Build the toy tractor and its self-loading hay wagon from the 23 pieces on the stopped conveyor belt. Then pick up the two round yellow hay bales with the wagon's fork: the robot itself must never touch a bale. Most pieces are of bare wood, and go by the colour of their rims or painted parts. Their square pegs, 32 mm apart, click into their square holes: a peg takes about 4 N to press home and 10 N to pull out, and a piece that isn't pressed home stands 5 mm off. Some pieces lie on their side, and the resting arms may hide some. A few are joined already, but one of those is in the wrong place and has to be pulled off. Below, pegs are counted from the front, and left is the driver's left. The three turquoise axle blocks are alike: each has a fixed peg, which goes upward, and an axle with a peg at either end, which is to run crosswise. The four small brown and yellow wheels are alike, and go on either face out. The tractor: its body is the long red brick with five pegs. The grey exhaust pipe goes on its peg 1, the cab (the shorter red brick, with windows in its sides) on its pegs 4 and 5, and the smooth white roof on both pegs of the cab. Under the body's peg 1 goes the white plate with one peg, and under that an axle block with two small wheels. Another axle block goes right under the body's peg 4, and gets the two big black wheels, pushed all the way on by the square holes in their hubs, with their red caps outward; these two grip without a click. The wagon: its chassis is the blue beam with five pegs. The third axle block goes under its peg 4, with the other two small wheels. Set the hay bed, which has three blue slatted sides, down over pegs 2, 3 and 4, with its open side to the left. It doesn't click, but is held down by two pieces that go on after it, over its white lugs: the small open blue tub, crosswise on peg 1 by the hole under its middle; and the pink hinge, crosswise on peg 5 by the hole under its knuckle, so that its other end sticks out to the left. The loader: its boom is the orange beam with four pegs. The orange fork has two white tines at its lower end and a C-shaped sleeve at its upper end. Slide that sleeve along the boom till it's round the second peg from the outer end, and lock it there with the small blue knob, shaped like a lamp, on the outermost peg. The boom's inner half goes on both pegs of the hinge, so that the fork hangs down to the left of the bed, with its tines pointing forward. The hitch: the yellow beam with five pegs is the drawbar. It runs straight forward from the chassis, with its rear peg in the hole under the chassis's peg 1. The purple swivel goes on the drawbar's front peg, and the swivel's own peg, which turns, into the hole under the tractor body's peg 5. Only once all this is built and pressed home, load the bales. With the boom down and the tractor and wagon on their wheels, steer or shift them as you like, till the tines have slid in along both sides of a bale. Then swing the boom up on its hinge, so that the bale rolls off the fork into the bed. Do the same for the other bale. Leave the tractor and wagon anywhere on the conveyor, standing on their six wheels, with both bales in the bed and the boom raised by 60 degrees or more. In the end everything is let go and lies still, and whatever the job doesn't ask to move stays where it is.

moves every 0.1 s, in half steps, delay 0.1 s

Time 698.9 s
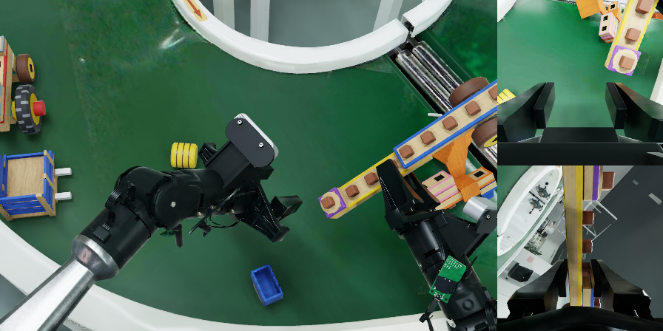C563 R548691348461497592442423473027 L514702343562569536438516577051

R462534496487486507490 L400540529465440509500
R460534494487486505490 L397542527468440511500
R458534492485484507490 L395542526469438510495
R457534490485484507490 L393542524472438512495
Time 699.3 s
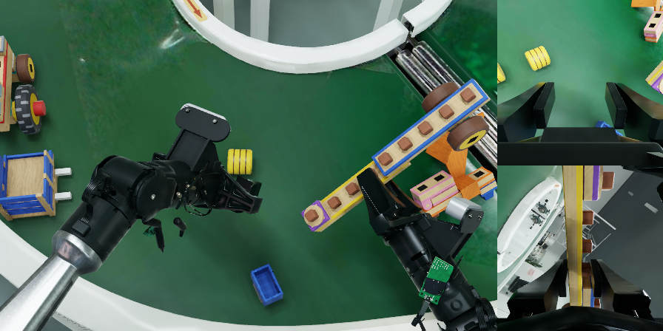C563 R542696346454501589446420473027 L498707348547579540416526547050

R455534489483484508490 L390540521476436511495
R455534489483484508490 L388540519478436513500
R456534487483484508490 L385538518480434512500
R458536486483484506490 L385536516482434514500
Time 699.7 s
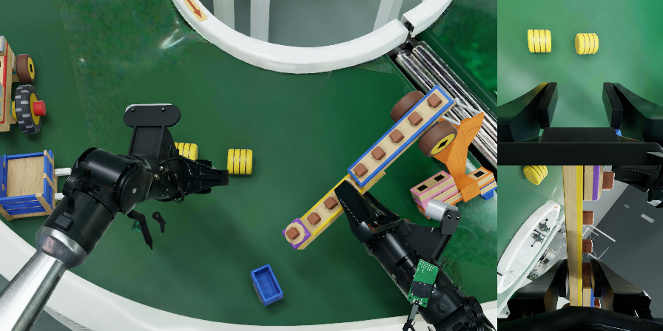C563 R535701344445507583450417474027 L482711352528586543404527510045

R458534486483484506490 L382536510484432513495
R460534484483486506490 L379534509487432515495
R460532484483486506490 L376534505489432515500
R462530483483486506490 L376532501491432516500
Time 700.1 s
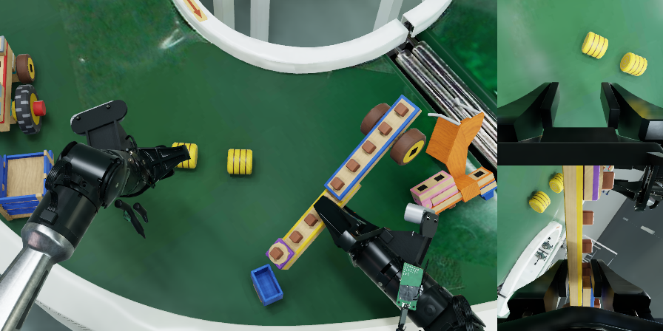C563 R528707340437513577454414477027 L464715354509590544408524470041

R464530485483488506490 L375530497493432518500
R466528485483488506490 L372526496496432519500
R470524486485490505490 L372524492498432521500
R473524487485492505490 L371522488498432521500
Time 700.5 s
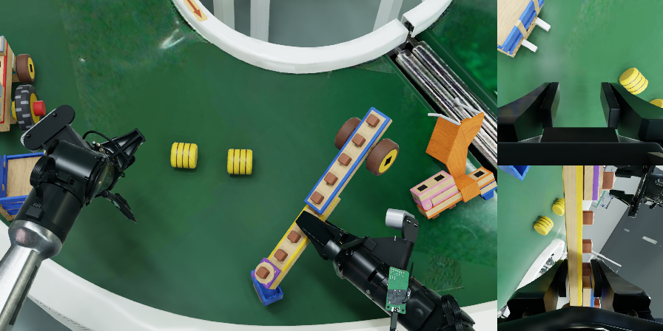C563 R522712336431519569456412481027 L447717355490590542426522436041

R475522489487492505490 L370522484499432523500
R477520488487492505490 L371520480501434524500
R480518490487494505490 L375520477501438526500
R480516490489494504490 L379520476501440526500
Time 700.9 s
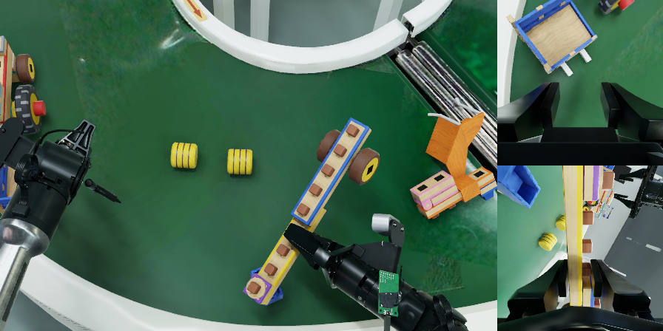C563 R517717333427524564458411484027 L431718354472588538455523414041

R482514491489496504490 L391518478499448527500
R484512493489496504490 L403518475499456527500
R487512495491498504490 L417516476495466527500
R487512495491498504490 L428514476493474526500
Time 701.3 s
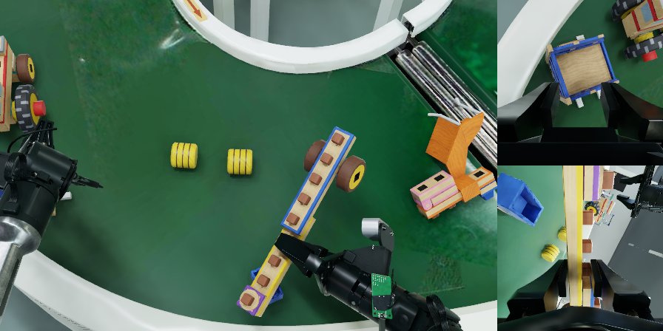C563 R514719330424527559459410487027 L419719352459585533481528406041

R492508500493500504490 L443510481491484524500
R496504503495502503490 L456510483488492523500
R501500506 L462510483486498521500
R502498508 L464510483486498521500
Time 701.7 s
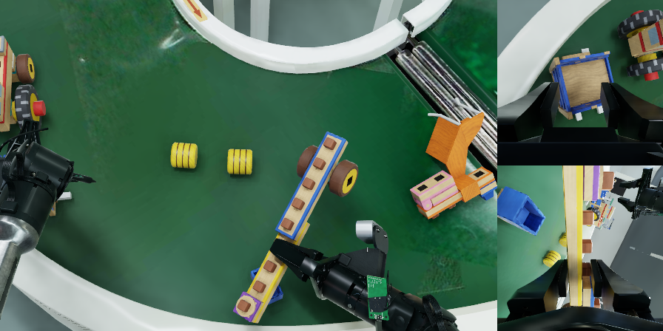C563 R513721328422528557459410488027 L415720352455583532489530405041

R502500508 L464510483486500521500
R502498508 L466510485486500521500
R502498508 L471506488488500519500
R504498507 L478500492493500514500
